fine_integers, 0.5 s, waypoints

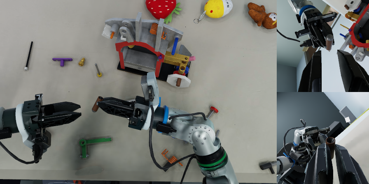R 236 33 195, 22 96 16, 73 -5 -68, 12. L 219 90 197, 21 -97 -13, 82 25 -51, 21. Camera 80 -42 663, 36 0 -93, 0 -100 0
23621,3309,19454,-14050,-4264,-8499,1156,21870,8982,19653,7585,17605,-13599,2120

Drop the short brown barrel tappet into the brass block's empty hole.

24623,946,18745,-15072,-4417,-9387,0,21974,9080,19563,7567,17682,-13505,2112
